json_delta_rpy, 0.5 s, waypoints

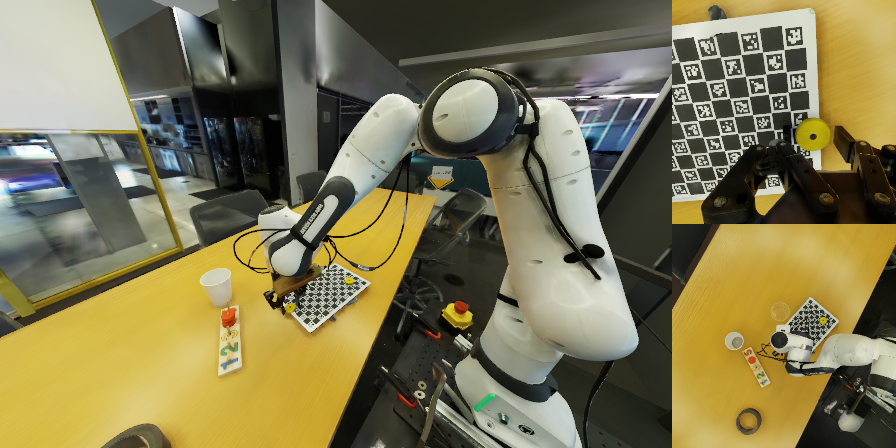R 529 198 22, -7 -3 -100, 16 99 -4, 47. Camera 108 454 556, 60 -67 -43, -74 -67 3

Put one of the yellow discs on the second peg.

{"arm": {"position": {"x": 0.2, "y": -0.1, "z": 0.9}, "rotation": {"roll": -0.1, "pitch": -0.1, "yaw": 0.1}, "grip": 0.00}}
